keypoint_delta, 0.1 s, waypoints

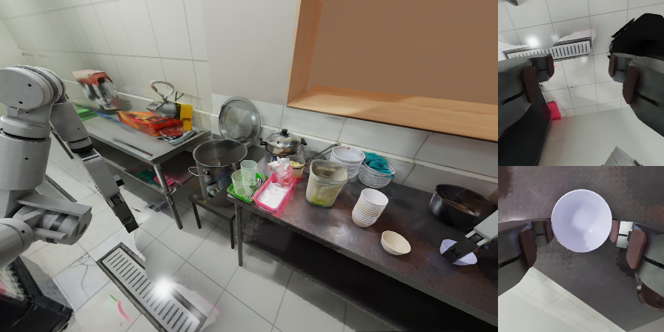R 794 631 319, 0 100 0, 97 0 23, 101. L -441 522 382, 3 100 -7, 76 -7 -65, 102. Base. Camera 673, 1 59 81, 100 -1 0

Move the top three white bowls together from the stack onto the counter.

R500476502499500502500499502 L500500500 B500500499
